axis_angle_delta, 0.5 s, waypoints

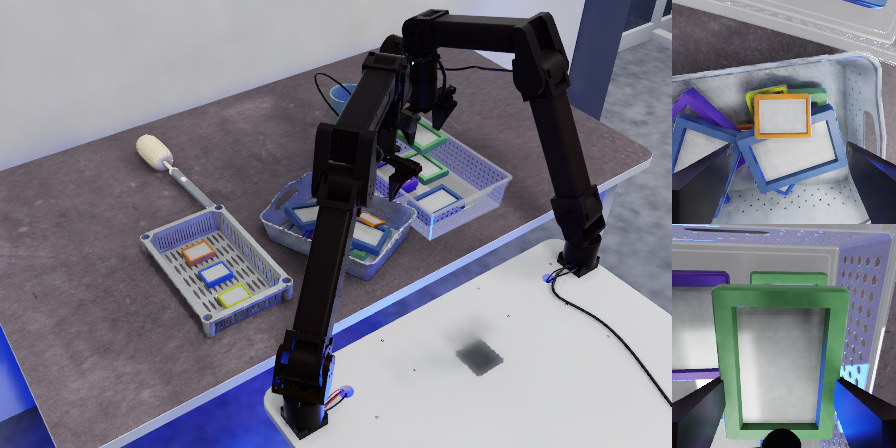R 386 -244 104, -1 -9 -100, 2 -100 9, 66. L 287 -42 114, 2 5 -100, -96 -28 -3, 74. Camera -592 658 955, 63 -44 -64, -57 -82 0

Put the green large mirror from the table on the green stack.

right position: 0.1 -0.6 -0.9; rotation: -0.96 -0.27 -0.09 1.2; gripper: 6.0
left position: 0.4 0.1 -1.4; rotation: 0.88 0.25 0.39 1.9; gripper: 7.5
